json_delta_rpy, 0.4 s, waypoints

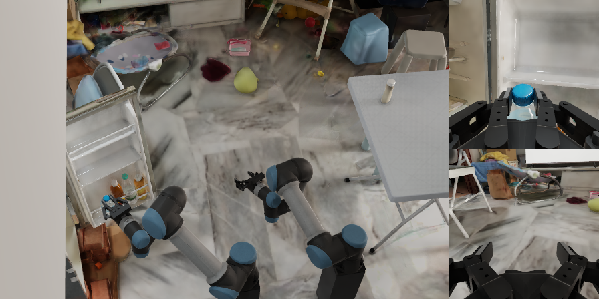R 668 115 330, 86 42 -29, 42 -91 -5, 85. L 397 816 654, 87 49 -2, 49 -87 7, 28. Camera -1178 539 2800, 64 -11 -76, -17 -98 0

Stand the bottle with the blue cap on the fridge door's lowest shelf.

{"right": {"position": {"x": -1.4, "y": -3.2, "z": -5.6}, "rotation": {"roll": -0.1, "pitch": 0.3, "yaw": -0.5}}, "left": {"position": {"x": 0.0, "y": 0.0, "z": 0.1}, "rotation": {"roll": 0.0, "pitch": -0.1, "yaw": 0.1}, "grip": 0.00}}
